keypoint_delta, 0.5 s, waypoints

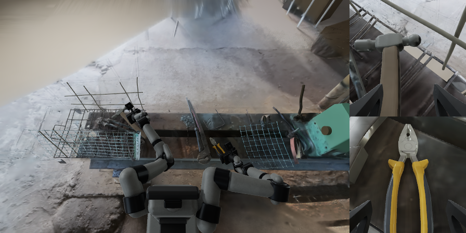R 346 1190 485, -37 65 67, 87 -1 49, 77. L -304 1112 741, -53 57 63, 76 -2 65, 53. Camera 1231, 1 84 54, 100 -1 0

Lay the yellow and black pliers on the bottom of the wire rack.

R500526499535499518464500478 L559491493545513505517497532
